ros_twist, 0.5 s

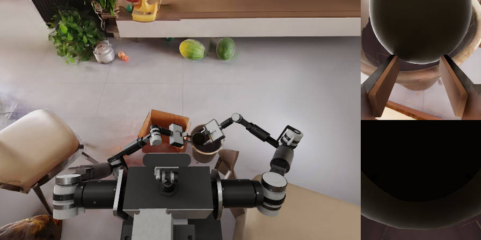R 441 -193 256, -27 76 -60, 94 33 0, 74. L 432 -120 283, 7 -78 -62, -100 -6 -4, 36. Camera -200 -38 1491, 55 -1 -84, -1 -100 1

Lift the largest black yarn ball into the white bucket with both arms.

right_twist: {linear: {x: 0.002, y: -0.010, z: -0.041}, angular: {x: -0.10, y: -0.03, z: 0.00}}
right_gripper: {position: 0.074}
left_twist: {linear: {x: -0.009, y: 0.028, z: 0.002}, angular: {x: 0.00, y: 0.00, z: 0.00}}
left_gripper: {position: 0.036}
